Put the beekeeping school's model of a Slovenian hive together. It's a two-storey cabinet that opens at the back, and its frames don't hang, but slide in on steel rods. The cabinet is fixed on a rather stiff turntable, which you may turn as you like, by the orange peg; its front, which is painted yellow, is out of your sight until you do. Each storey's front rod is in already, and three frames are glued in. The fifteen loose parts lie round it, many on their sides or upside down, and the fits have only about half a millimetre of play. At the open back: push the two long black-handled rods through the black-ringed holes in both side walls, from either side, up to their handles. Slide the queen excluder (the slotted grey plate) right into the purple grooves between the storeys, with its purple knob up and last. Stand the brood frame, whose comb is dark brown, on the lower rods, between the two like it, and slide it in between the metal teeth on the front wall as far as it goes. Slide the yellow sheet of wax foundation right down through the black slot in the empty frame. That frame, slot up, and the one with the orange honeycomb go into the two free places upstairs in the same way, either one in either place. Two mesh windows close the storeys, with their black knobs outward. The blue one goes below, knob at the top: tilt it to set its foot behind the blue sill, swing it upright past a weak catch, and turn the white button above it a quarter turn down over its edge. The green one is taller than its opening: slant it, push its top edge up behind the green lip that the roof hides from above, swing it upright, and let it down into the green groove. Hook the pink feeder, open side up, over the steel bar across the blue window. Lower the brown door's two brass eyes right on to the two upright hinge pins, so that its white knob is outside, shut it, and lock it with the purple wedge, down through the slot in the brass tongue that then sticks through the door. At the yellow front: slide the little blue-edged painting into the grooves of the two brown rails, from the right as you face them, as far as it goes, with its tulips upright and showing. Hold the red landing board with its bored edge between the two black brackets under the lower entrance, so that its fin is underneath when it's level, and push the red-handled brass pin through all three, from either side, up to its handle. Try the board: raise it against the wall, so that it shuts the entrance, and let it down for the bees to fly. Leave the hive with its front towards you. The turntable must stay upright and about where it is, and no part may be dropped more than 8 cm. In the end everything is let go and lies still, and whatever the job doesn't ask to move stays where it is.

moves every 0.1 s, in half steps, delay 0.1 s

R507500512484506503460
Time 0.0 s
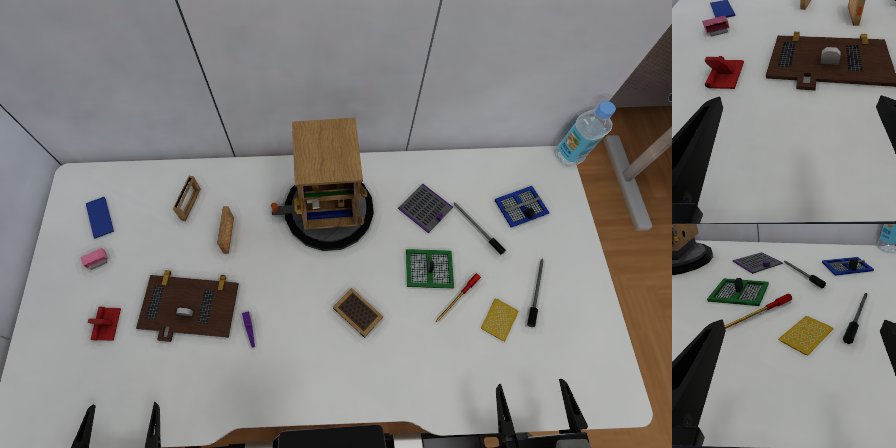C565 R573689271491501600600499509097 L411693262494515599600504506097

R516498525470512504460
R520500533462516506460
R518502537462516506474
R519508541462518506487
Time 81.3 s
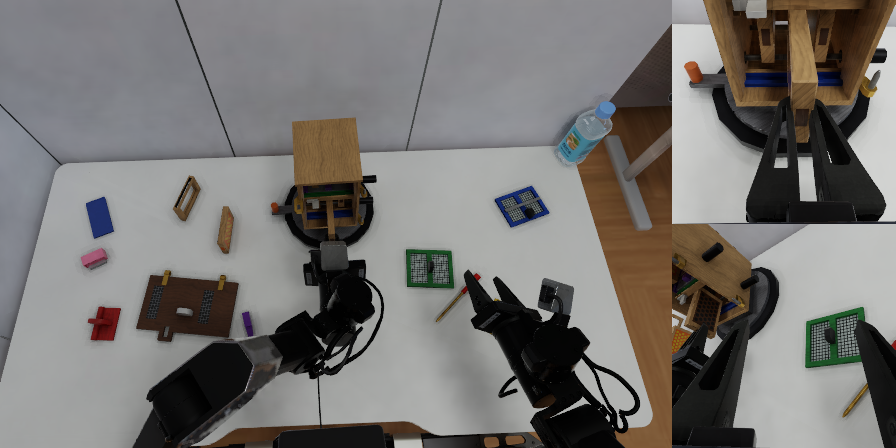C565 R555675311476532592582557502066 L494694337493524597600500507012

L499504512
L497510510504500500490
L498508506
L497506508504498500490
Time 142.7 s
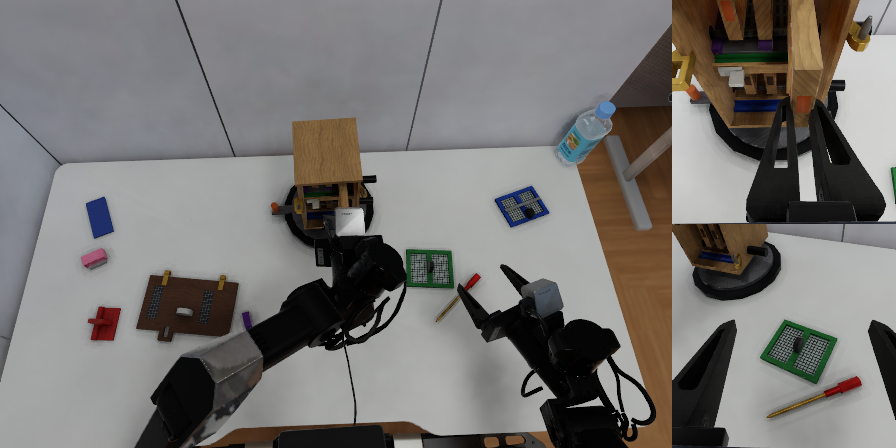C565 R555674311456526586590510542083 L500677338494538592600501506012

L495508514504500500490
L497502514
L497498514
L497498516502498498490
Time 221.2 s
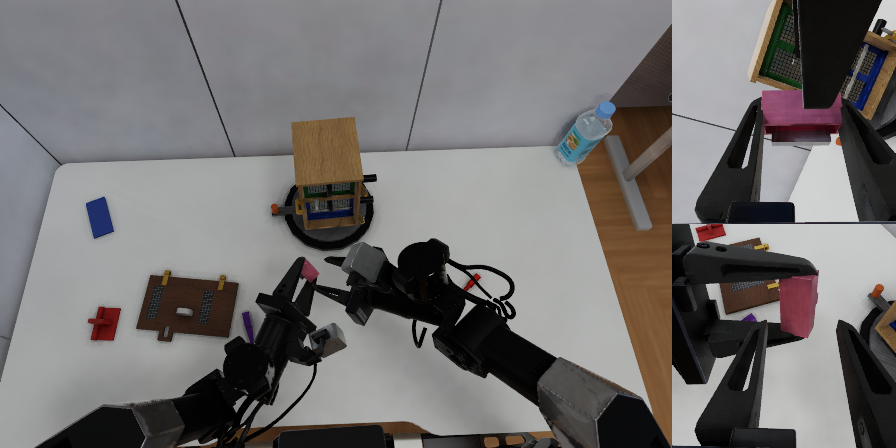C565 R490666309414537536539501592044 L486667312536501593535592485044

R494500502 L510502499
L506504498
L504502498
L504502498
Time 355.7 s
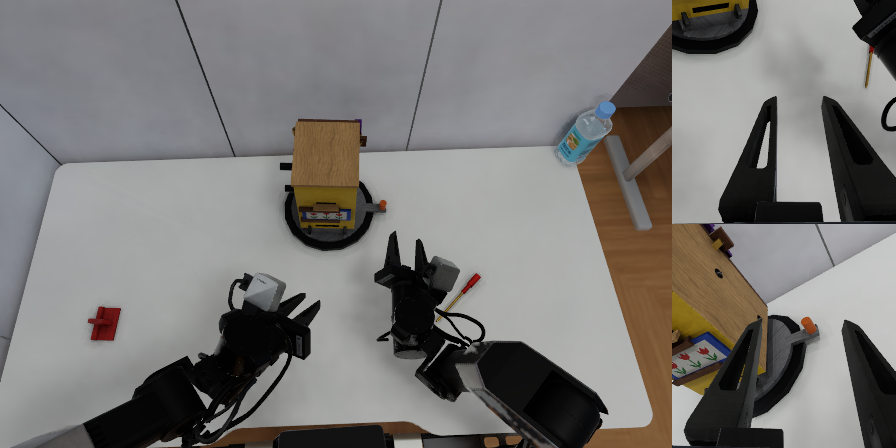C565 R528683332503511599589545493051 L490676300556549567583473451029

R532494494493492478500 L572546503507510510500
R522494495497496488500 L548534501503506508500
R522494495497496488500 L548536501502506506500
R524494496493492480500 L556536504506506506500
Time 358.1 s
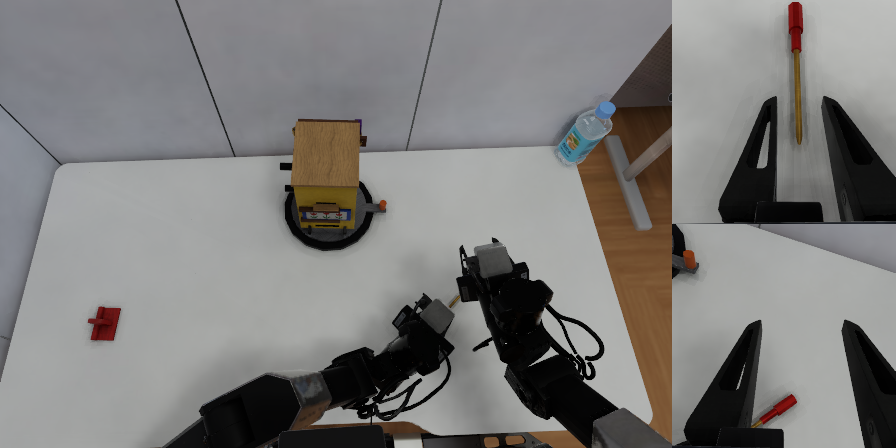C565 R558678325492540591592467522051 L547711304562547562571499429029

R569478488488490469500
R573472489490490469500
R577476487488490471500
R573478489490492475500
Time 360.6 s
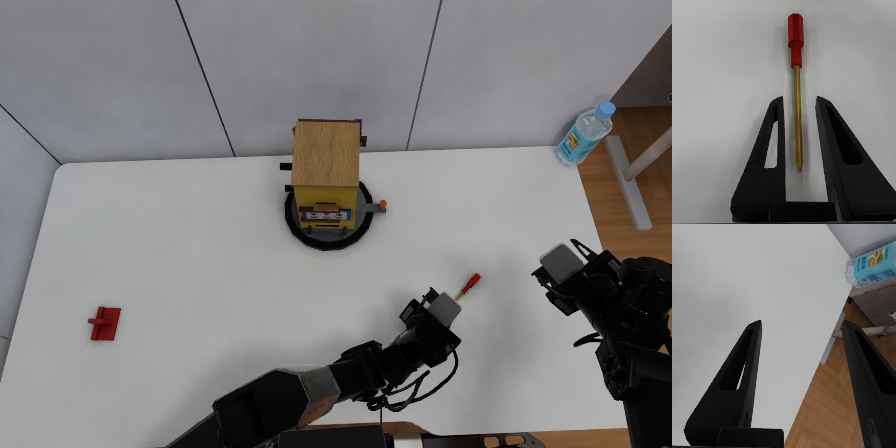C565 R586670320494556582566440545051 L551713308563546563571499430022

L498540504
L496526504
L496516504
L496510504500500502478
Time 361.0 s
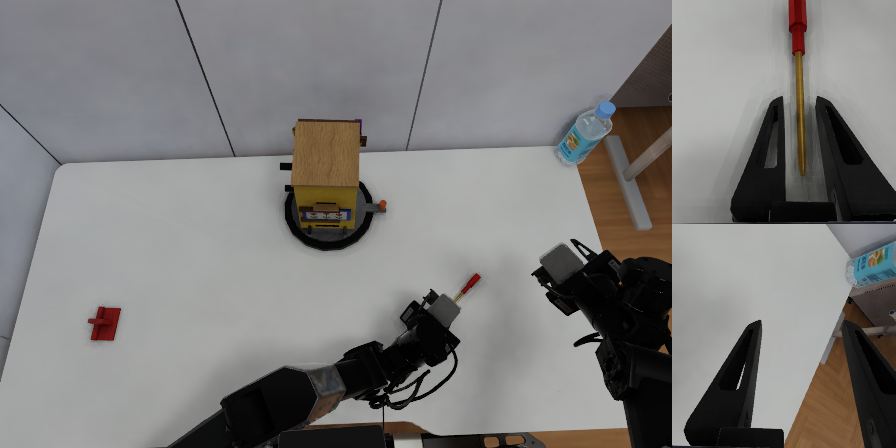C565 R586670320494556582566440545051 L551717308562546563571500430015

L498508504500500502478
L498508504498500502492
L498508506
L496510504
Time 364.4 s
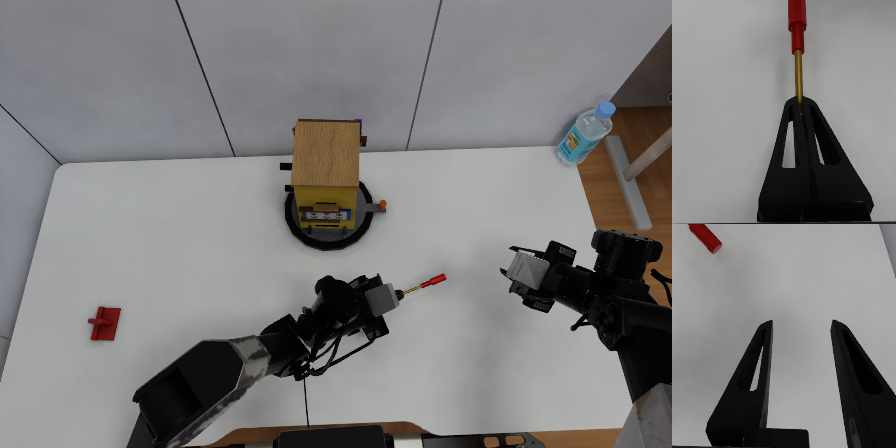C565 R567680320453566558536455582037 L523704313581541542538519409004

R460520499490470503500 L435492510512524505496
R470518502492478503500 L445494514508514503496
R468520504490476503500 L469496514
R458522501490468505500 L492502499
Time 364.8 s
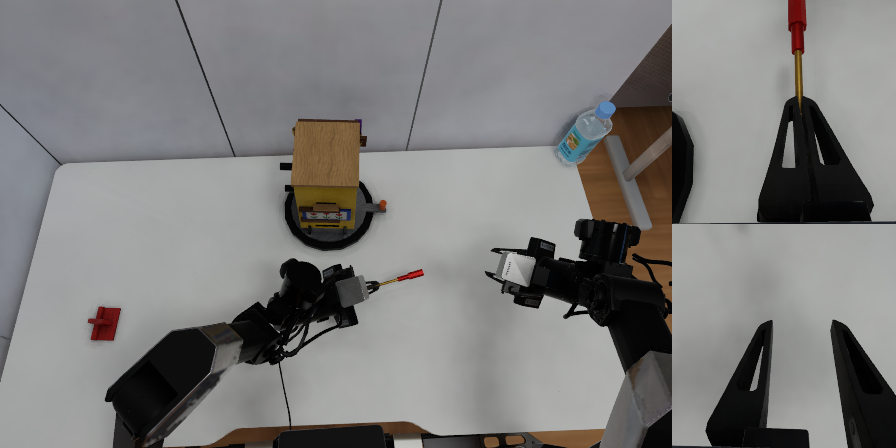C565 R561683319442568545521459589037 L515702315584540536528524407004

R452526503488464505500 L498504496
R452530501486464505500 L498506496
R450526503486464505500 L498504496
R450526503486464505500 L498504496
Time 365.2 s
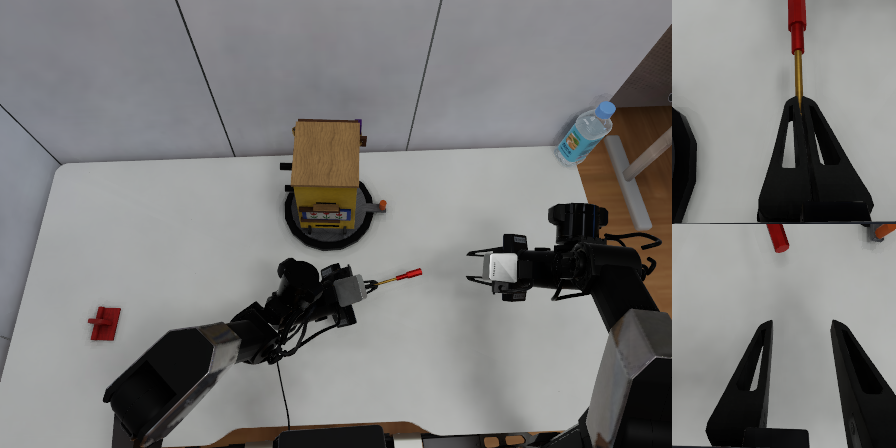C565 R552688319431568523499467594037 L514702315584540536528524407004

R450528503488464505500
R456528501488470503500
R464522502490478501500
R472518500494486502500
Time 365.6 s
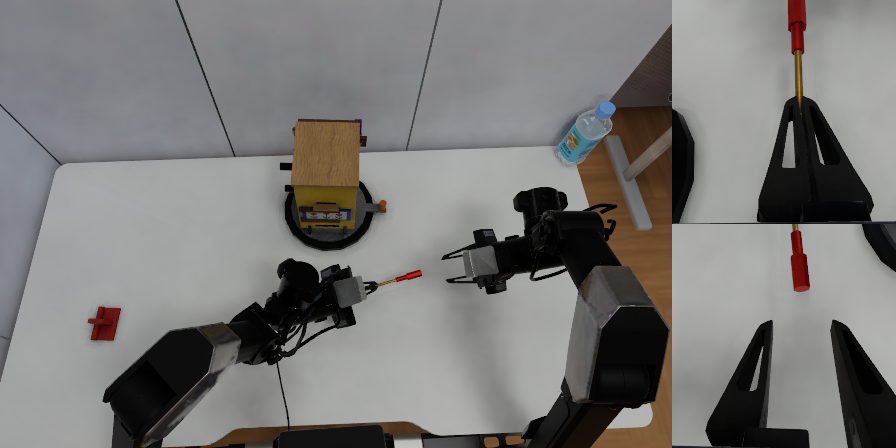C565 R544693320426568503480474594037 L514703314584540535528524407004

R476516500498492502500
R480514499
R484512499498496500500
R486512497
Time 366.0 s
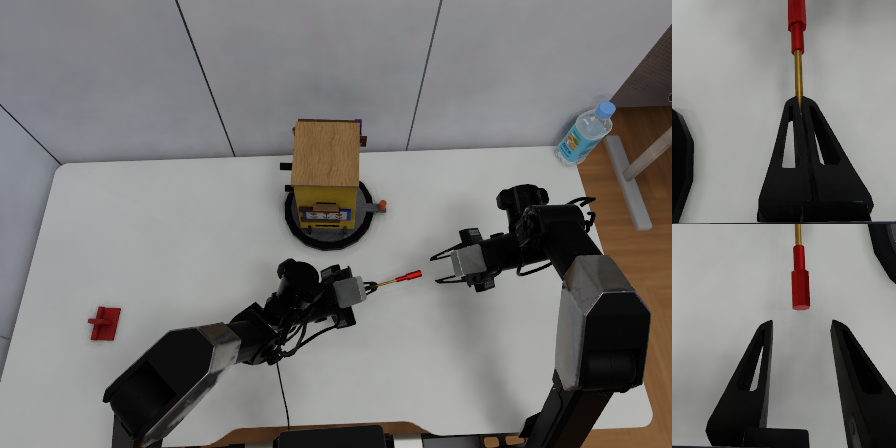C565 R540695320426567499476474594037 L514703314584540535527524407004

R486512497
R486512499500496500500
R486512497
R492508499
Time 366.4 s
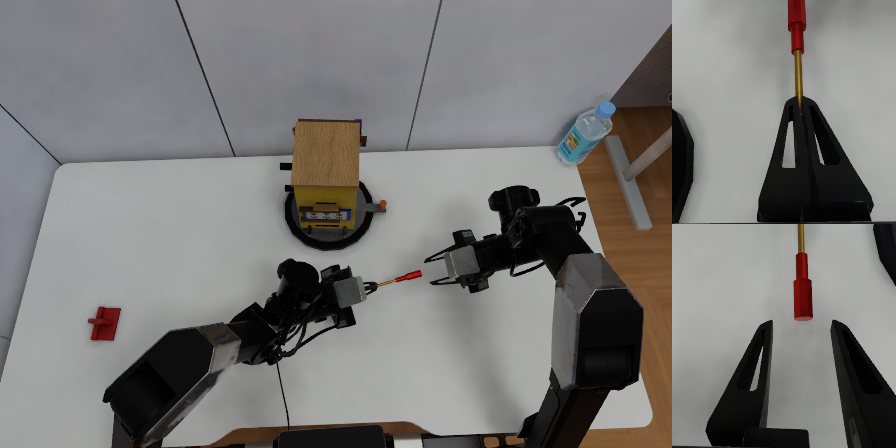C565 R538697320426567498474474593037 L514703314584540535527524407004

R496504498
hold
hold
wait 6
R488506501498498500492
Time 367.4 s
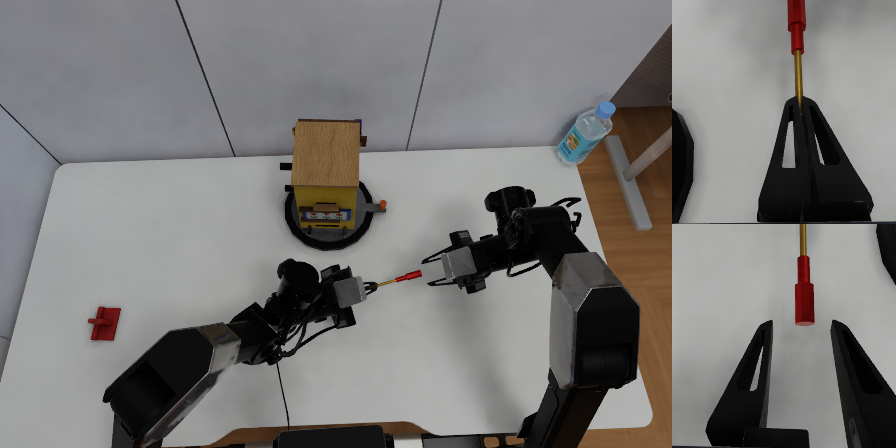C565 R537697320426567497474475593037 L514703314584540535527524407004

R480512501498498500492
R482512501500498500495
R486510499
R488510501
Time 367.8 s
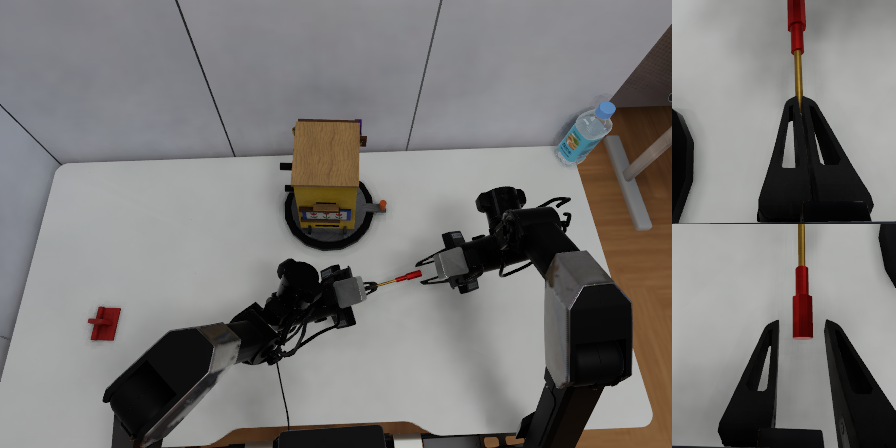C565 R534700320426567497473475593029 L514703314584540535527524407004

R488510499
R490510499
R490510497
R490510499
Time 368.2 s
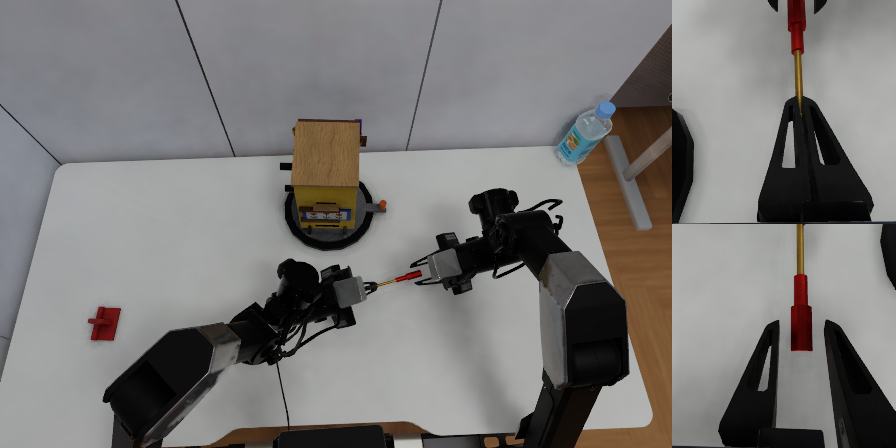C565 R532701320425567497473475593029 L514703314584540535527524407004

R494506500500498500471
R498502500500498500471
R500502500498500500485
R500502498498500500488
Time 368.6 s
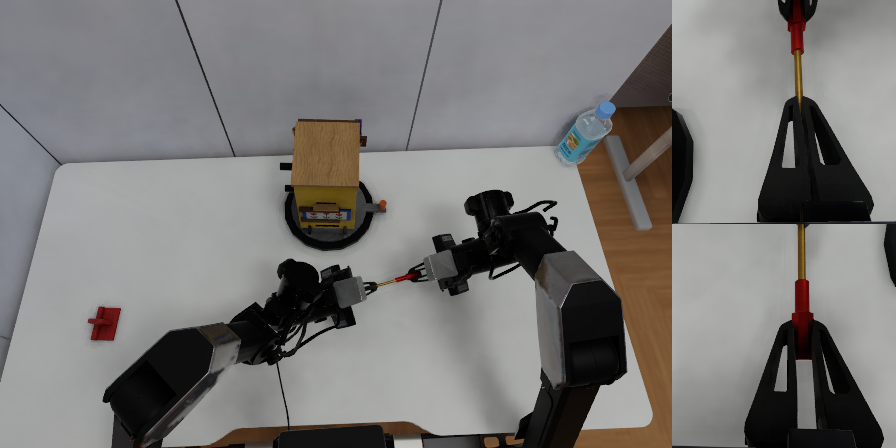C565 R531702320425566496473475593013 L514703314584540535527524407004

R500500498500500500488
R502500500500500500488
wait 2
L500500502502500500514
L500500502502500500514
L500500500500500500510
hold
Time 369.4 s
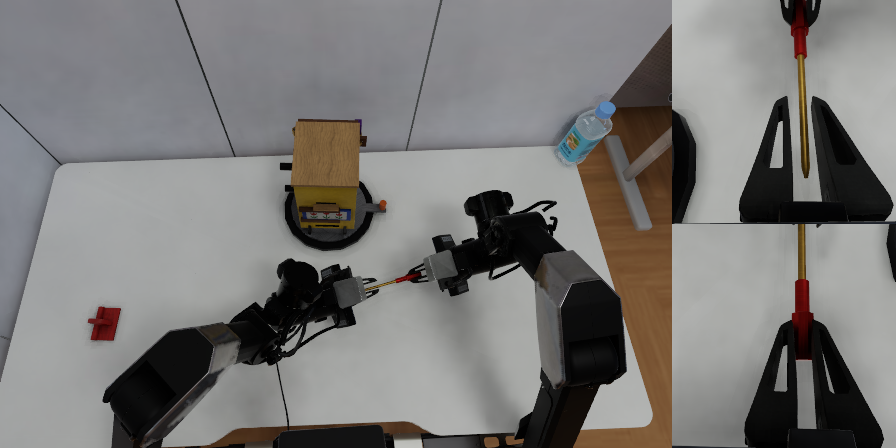C565 R531702319426567495473476593013 L514702314585540536527525407017

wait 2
L479492491
L455480481
L435476482500500506500
L425478487499500512500
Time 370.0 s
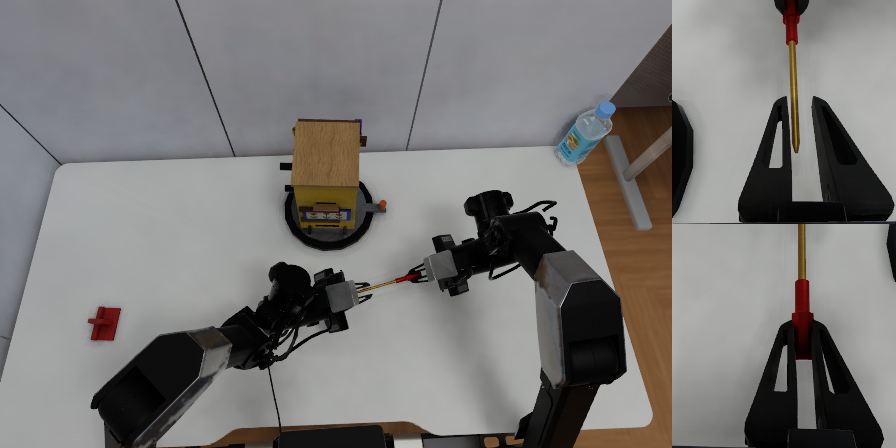C565 R531702319426567495473476593013 L508701311584542534526525407017

L436482492497500510500
L436486494497500512515
L428494495495500518515
L420494497495500522508
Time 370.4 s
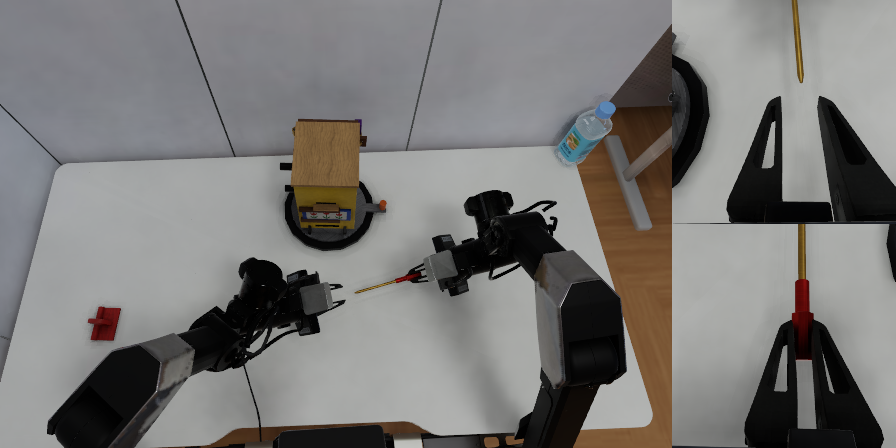C565 R531702319426567495473476593013 L495701309579553531522524405031

L450490501497498512500
R503502520494508500490 L454486501497498510500
R507504543488516501490 L438496496497502516500
R512506555484520503490 L422498499495500520500
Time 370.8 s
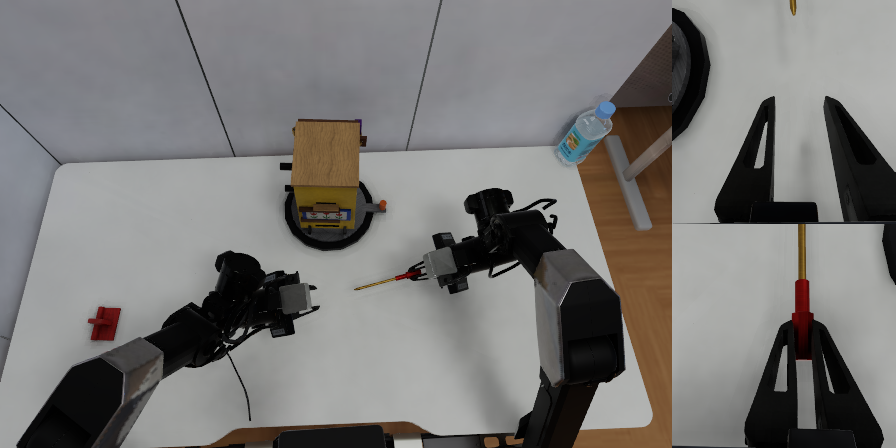C565 R531702323425566497478479595013 L483701308572563528517523404032

R510504535490512503490 L450492503497498512500
R508502535492512503490 L452492501497498512500
R507500543486516503490 L438498498497500518500
R509502553486518503490 L422500499495498522500
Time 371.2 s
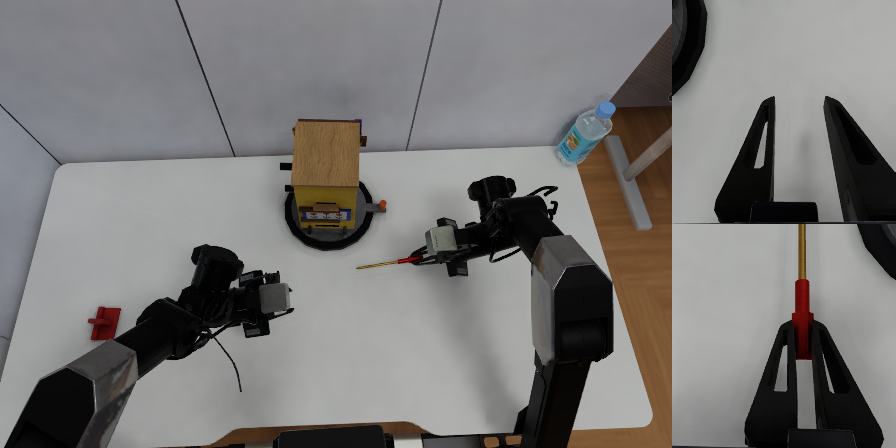C565 R533703331424565499488487598013 L471702307565572525514522403032

R506506534490512501490 L450496503497498512500
R506504534490512503490 L450496501497498512500
R507500543486516503490 L436500498495500518500
R513502553486520503490 L420500499493498522500
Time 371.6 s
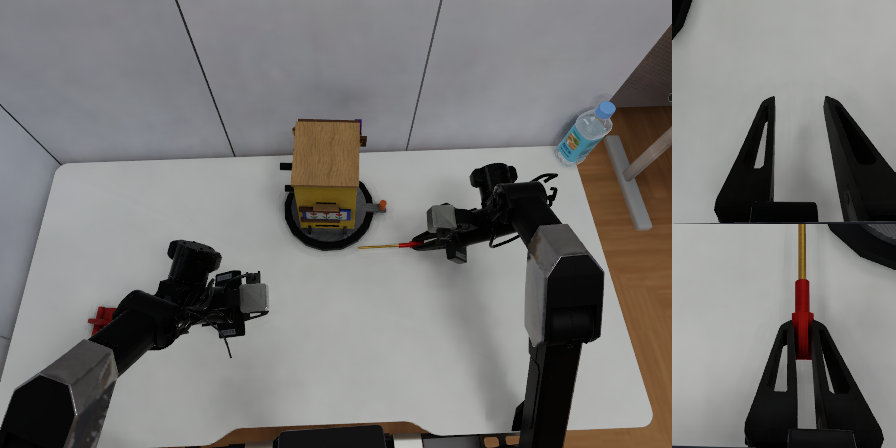C565 R534703339423564501498496600013 L460702306556580522510520403032

R508506535490512501490 L450498503497498514500
R503502514 L450500501497498514500
L436504496495502520500
R500496500 L420504499493498522500
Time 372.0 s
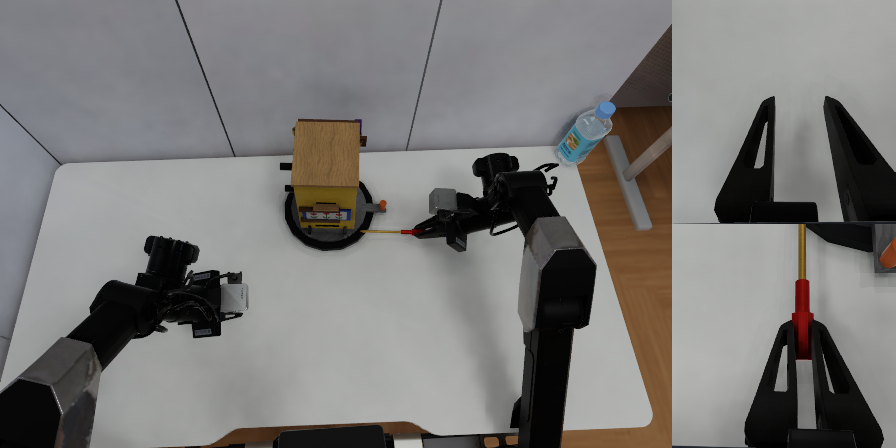C565 R535705344423564502504501600013 L448702305546587519507518402032

L450502503495498514500
L450504501495498514500
L436506498493500520500
L422506497493498522500
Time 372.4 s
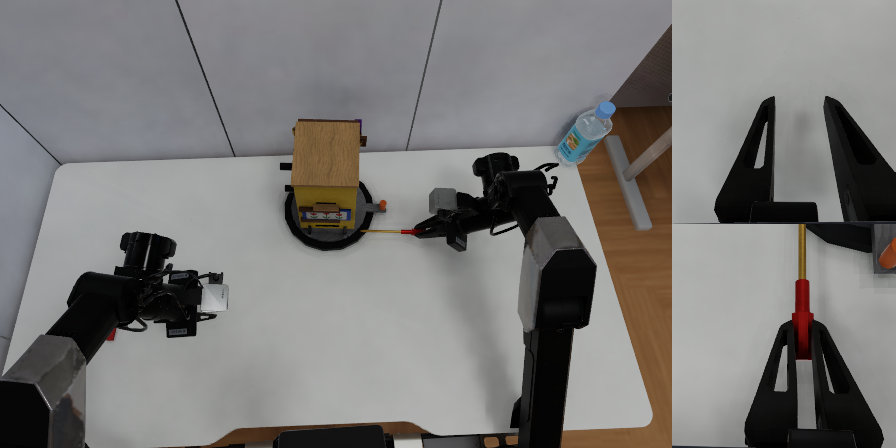C565 R535705344423564502504501600013 L436702304535592516504516401032

L452504501495498512500
L450504499495498514500
L434506498493502520500
L422506497493500522500
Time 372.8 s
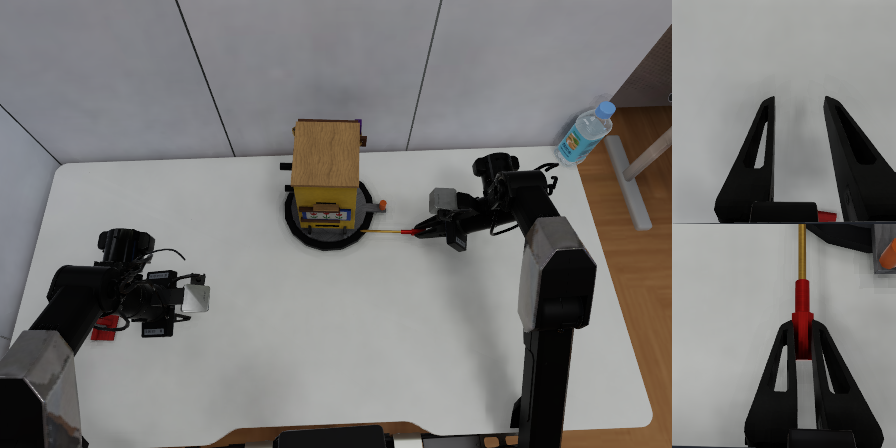C565 R535704343423564502504501600013 L423703303522597513501513401032

L450506499495498514500
L450504497495498514500
L434504496493500518500
L420506497493498522500
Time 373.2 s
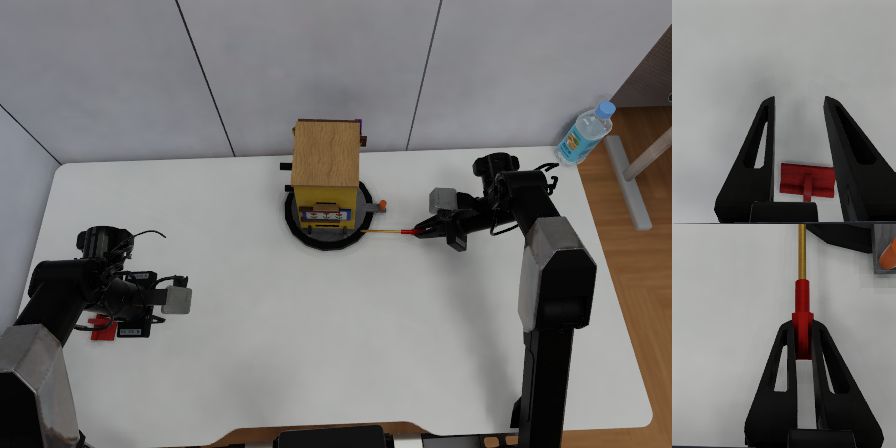C565 R535704343423564502504501600013 L413703303513599510499510401032

L450506499495498514500
L452506497493498514500
L434504496493502518500
L426506495493500520500
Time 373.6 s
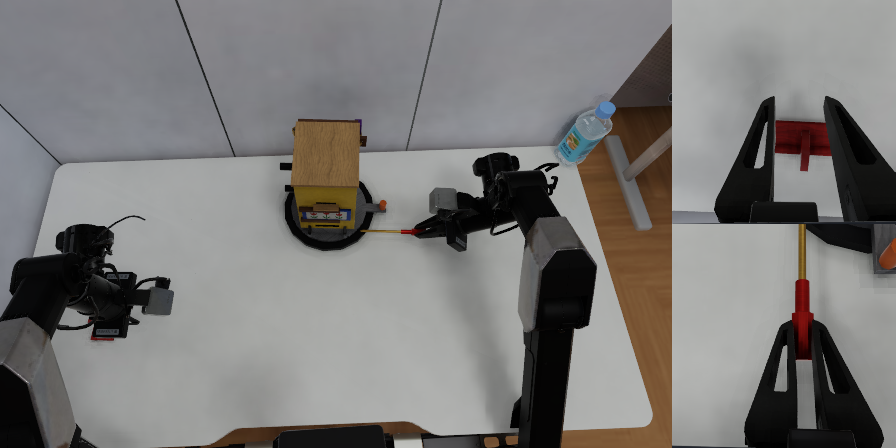C565 R535704343423564502504501600013 L399704302499600506497506400032

L448506497495498514500
L460506497495498510500
L460504497495500512500
L462504498495500510500
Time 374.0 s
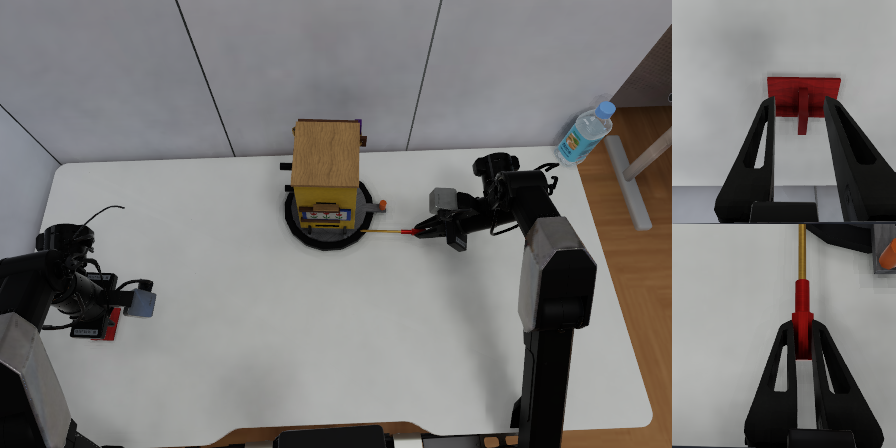C565 R535704343423564502504501600013 L392704301491600504497503400032

L470504498497500508500
L474504498497498508500
L478504499498500506500
L480504501
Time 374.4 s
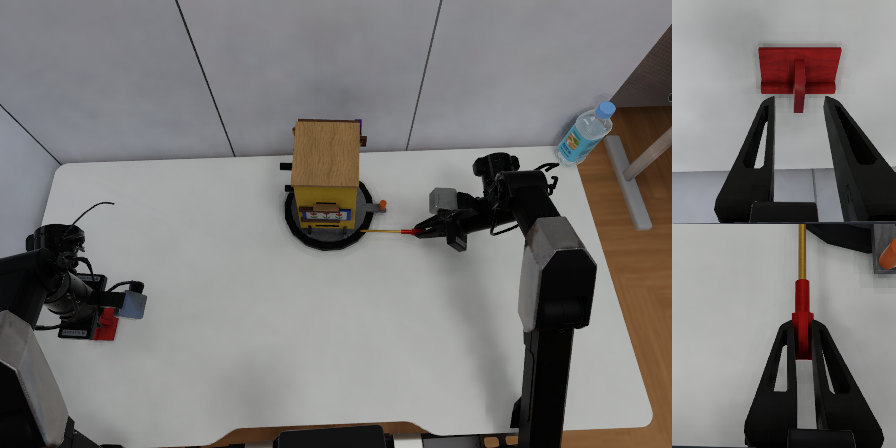C565 R535704343423564502504501600013 L387704300486599502496501400032

L482502501498498504500
L482502501498498506500
L482504501498500506500
L486504501
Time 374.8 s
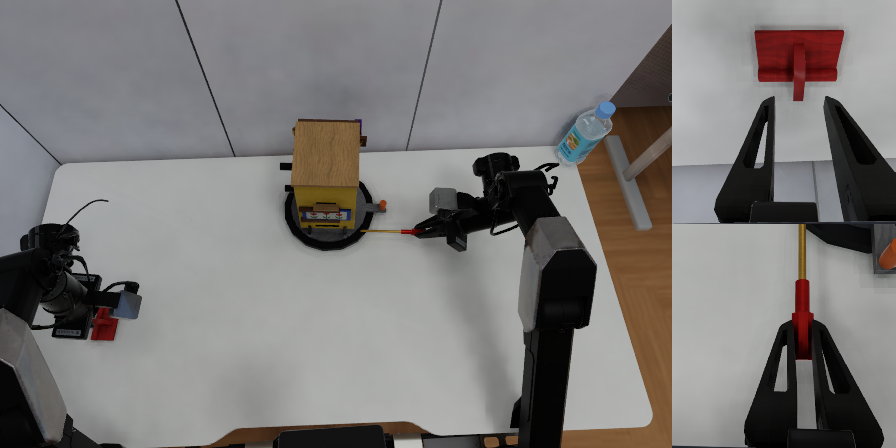C565 R535704343423564502504501600013 L384704300483599501497500400032

L494502502
L496502502
hold
hold
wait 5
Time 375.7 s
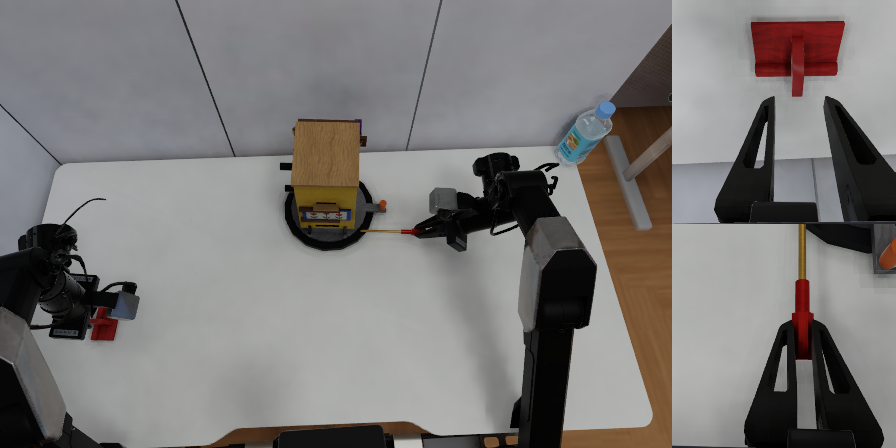C565 R535704343423564502504501600013 L383705300483598500497500400032

L498520498500500500492
L496538496500500500492
L499544492
L498538494
L498532496
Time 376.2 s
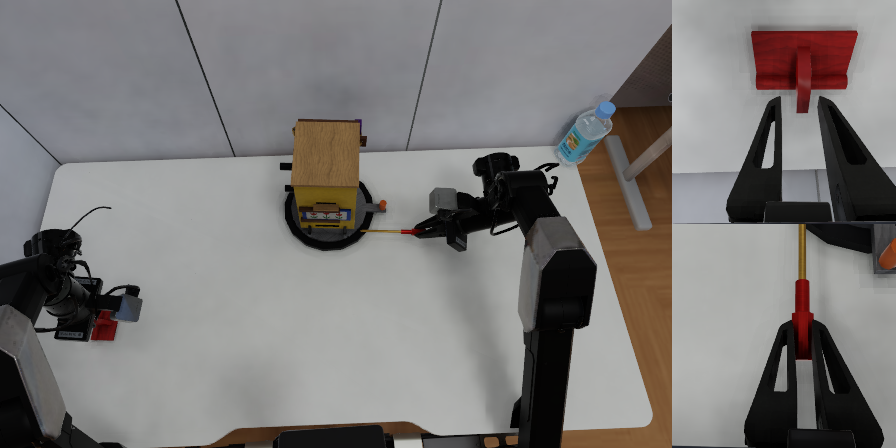C565 R535704343423564502504501600013 L382711301482598502497501400024

L498528494
L500518494498498498476
L500508496498498498476
L500502498498500500490
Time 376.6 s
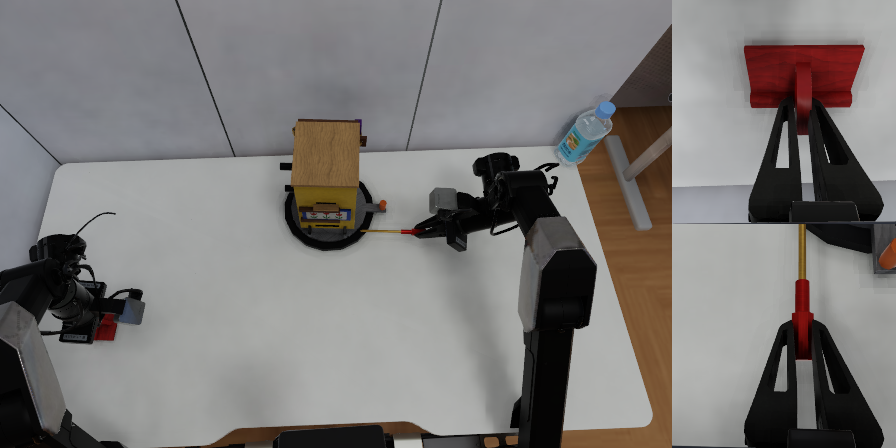C565 R535704343423564502504501600013 L382714300482598501497500400007

L500502498498500500493
L502504496498500498493
L502504496498500498493
L500492500500500500493
L500482502
L500468502
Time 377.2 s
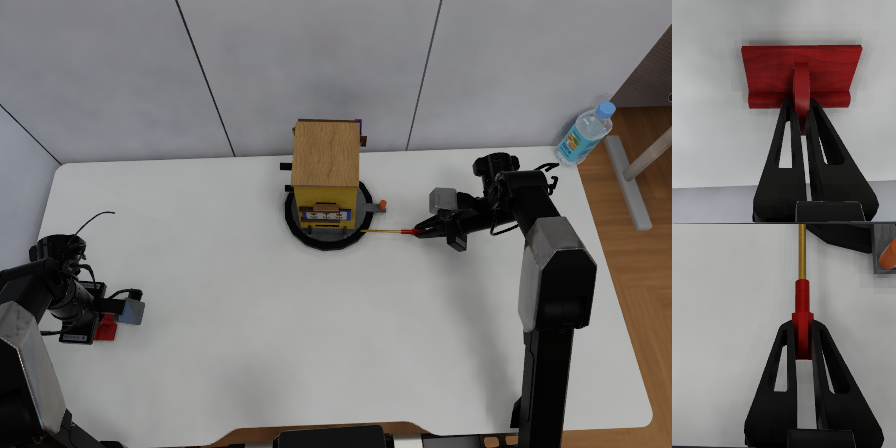C565 R535704343423564502504501600013 L382714300483598500497499400007

L500456504
L500468504
L500484504
L502492500
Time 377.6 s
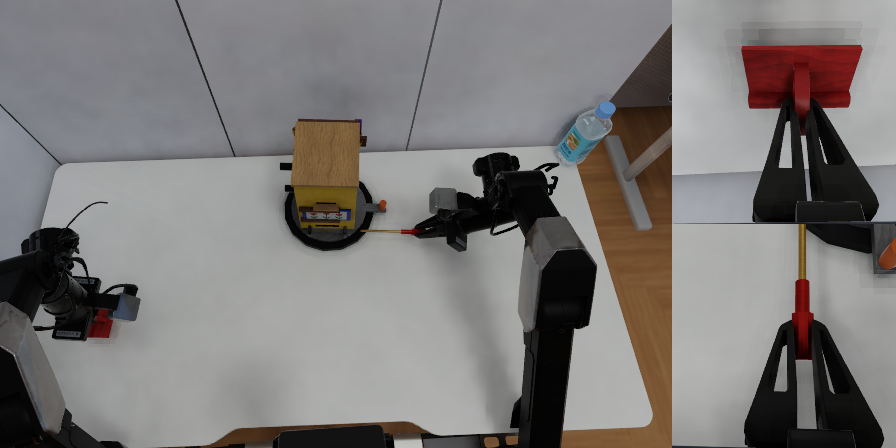C565 R535704343423564502504501600013 L382709301483599500497499400007

L502494500
L500494500
L500494500
hold
hold
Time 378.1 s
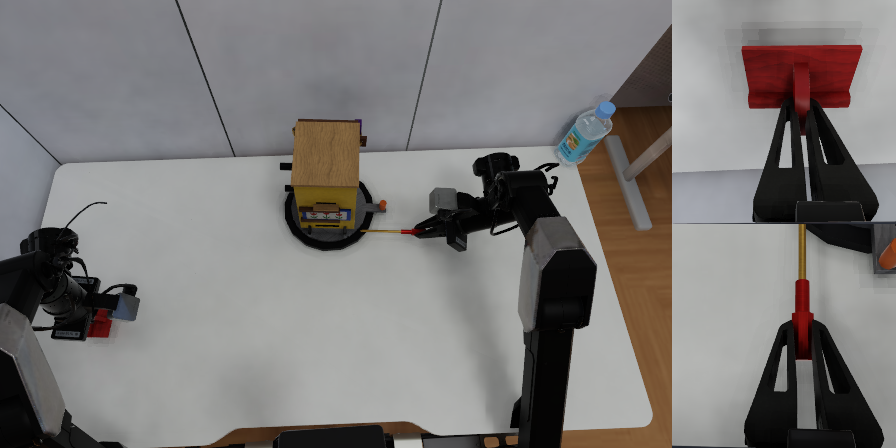C565 R535704343423564502504501600013 L382708300483598500497500400007

hold
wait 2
L528488508509492493493
L555476516515486483493
L543478513513492489493
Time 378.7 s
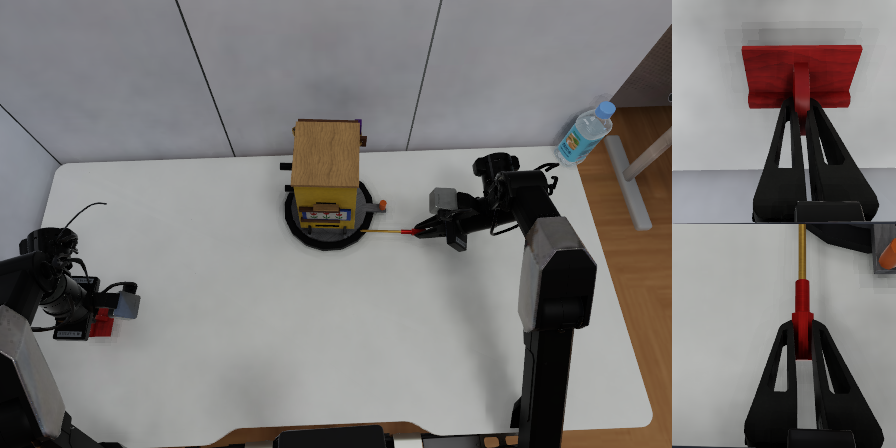C565 R535704343423564502504501600013 L386707302488599504504504400008

L545490513515490487493
L561500516519482479493
L575500519522482477493
L577500519524482477493
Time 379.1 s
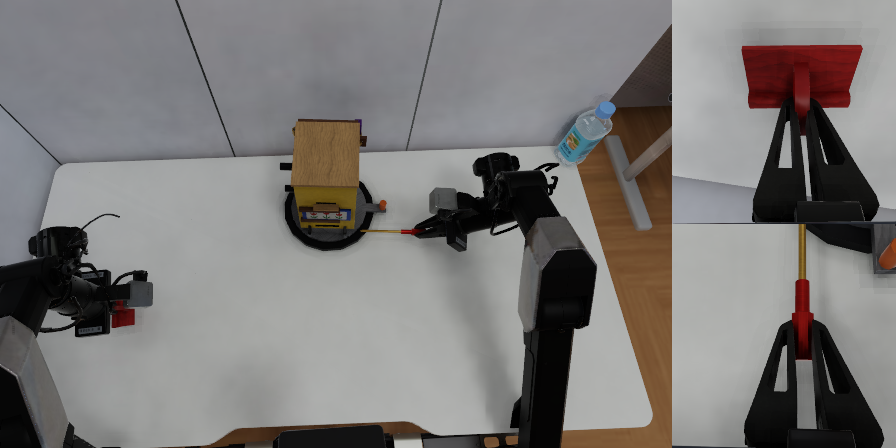C565 R535704343423564502504501600013 L399705306501598518519517403008

L550500509515490487493
L550500507515490487493
L565500516519482479493
L552500509513492485493
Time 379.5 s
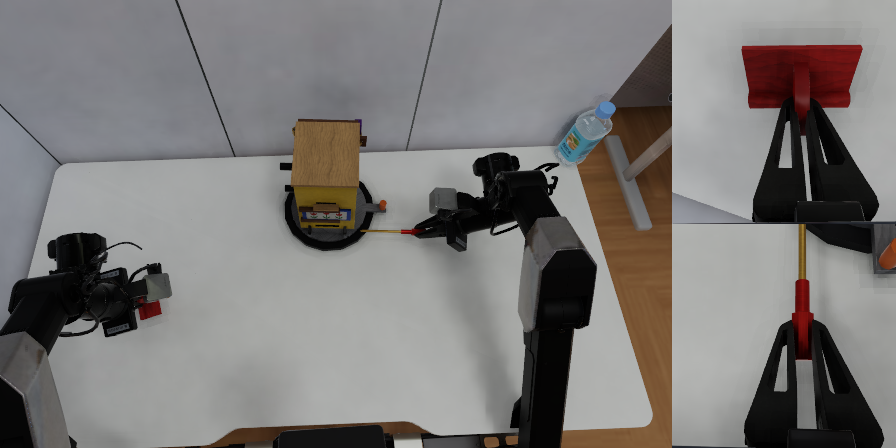C565 R535704343423564502504501600013 L408705309509595528532525408008

L550498509515492487493
L563500516519482479493
L552500509513492485493
L552500507515492487493
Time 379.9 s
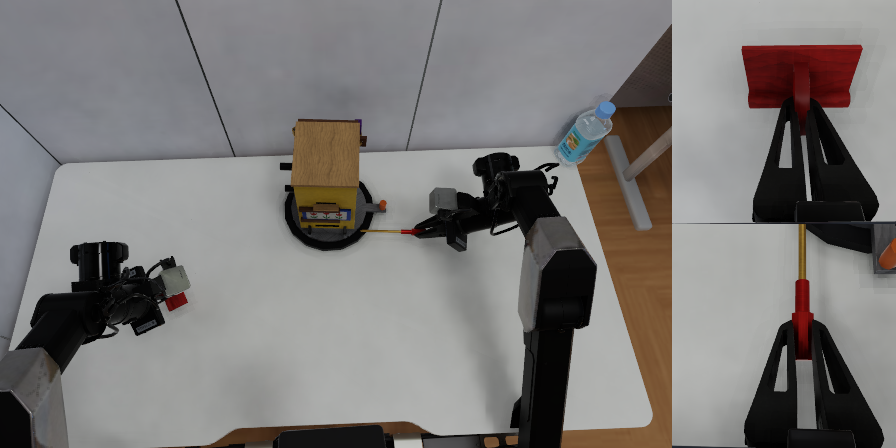C565 R535704343423564502504501600013 L418705311516591539541530414008

L563502516519482481493
L552502505513492487493
L552502507515492487493
L561500516519482479493
